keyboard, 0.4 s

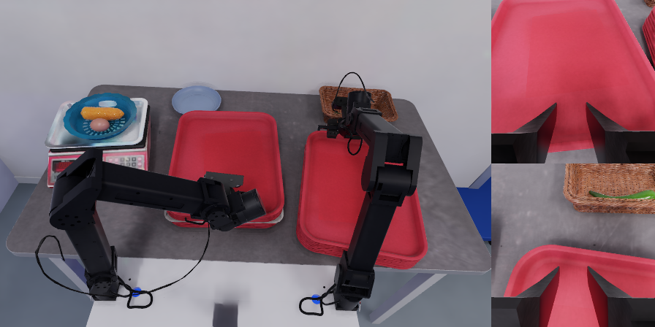R 340 721 767, 3 77 63, 100 0 -5, 34. L -14 719 496, 4 65 76, 100 2 -7, 35. Camera 840, 3 76 65, 100 -4 0

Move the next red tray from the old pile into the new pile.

R> a112 f3 w35 q3 L> a94 f3 w14 q3
